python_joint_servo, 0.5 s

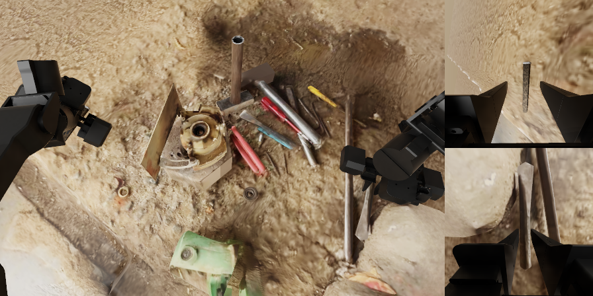R joints 31 73 34 -39 -11 -32, -23 -253 31, -18 21 -96, 85 52 -5, 17. L joints 30 141 121 -33 -17 36, 548 197 62, 63 -5 -77, -69 -48 -53, 56. Camera 63 101 592, 33 -24 -91, -61 -79 -1
right.servo_j([0.549, 1.278, 0.599, -0.681, -0.188, -0.559])
right.gripper.move(0.017)
left.servo_j([0.518, 2.464, 2.104, -0.582, -0.293, 0.627])
left.gripper.move(0.056)

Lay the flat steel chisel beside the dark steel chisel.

right.servo_j([0.532, 1.302, 0.751, -0.855, -0.195, -0.593])
right.gripper.move(0.000)
